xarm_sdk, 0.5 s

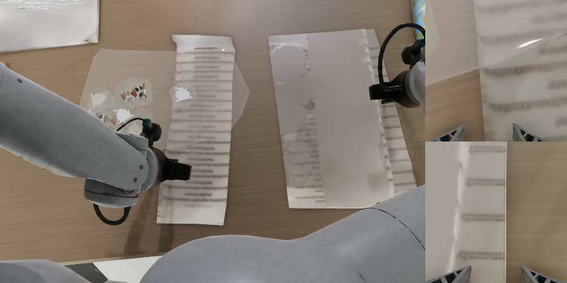R 463 -532 19, 39 1 -92, 3 -100 0, 28. L 338 -76 21, 38 -9 -92, -23 -97 0, 28. Camera -16 -208 850, 44 4 -90, -4 -100 -6
right.set_servo_cartesian([463.0, -532.2, 19.4, 179.9, -23.3, 1.8])
right.set_gripper_position(291)
left.set_servo_cartesian([338.0, -75.6, 20.9, 179.8, -23.3, -13.2])
left.set_gripper_position(288)

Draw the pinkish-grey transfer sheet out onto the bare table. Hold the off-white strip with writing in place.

right.set_servo_cartesian([462.0, -533.2, 40.2, 179.9, -23.3, 1.7])
right.set_gripper_position(313)
left.set_servo_cartesian([338.7, -69.0, 51.1, 179.9, -23.3, -13.3])
left.set_gripper_position(313)
